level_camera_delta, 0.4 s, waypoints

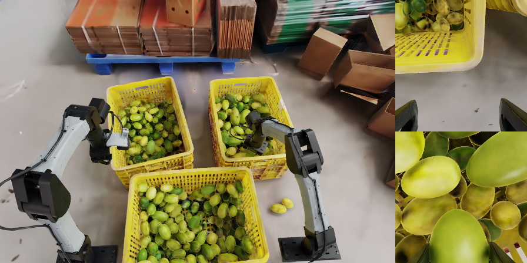R 283 1037 553, -1 100 1, 88 1 -48, 47. L -332 808 418, -1 100 -1, 21 -1 -98, 70. Camera 1163, 1 84 54, 100 -2 0

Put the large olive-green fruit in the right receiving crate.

R499525500502500501489 L500500500500500500500
